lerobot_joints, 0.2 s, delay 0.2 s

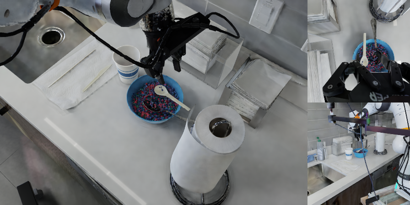R joints -2 31 8 -90 -25 122 -85, 707 -12 167, 8 -30 -95, -98 -22 -1, 60. Camera 417 -410 825, 27 44 -85, 86 -51 1
{"j1.pos": -2.2, "j2.pos": 30.7, "j3.pos": 7.9, "j4.pos": -90.4, "j5.pos": -25.4, "j6.pos": 122.1, "j7.pos": -84.8, "grip.pos": 68}

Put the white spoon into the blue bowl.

{"j1.pos": -2.4, "j2.pos": 31.5, "j3.pos": 8.1, "j4.pos": -89.0, "j5.pos": -24.7, "j6.pos": 121.3, "j7.pos": -85.8, "grip.pos": 68}
